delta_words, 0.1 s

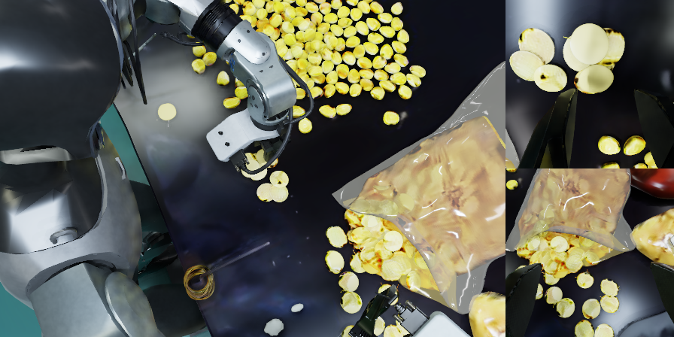R 195 522 -9, 56 59 58, 72 0 -70, 82. L 16 655 262, -6 100 -3, -48 0 88, 42. Camera 704, 0 95 32, 100 0 0

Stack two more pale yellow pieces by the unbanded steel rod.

R right 0 L right 13 up 7 near 2 tipnear 1 ccw 1 tipright 1 close 1
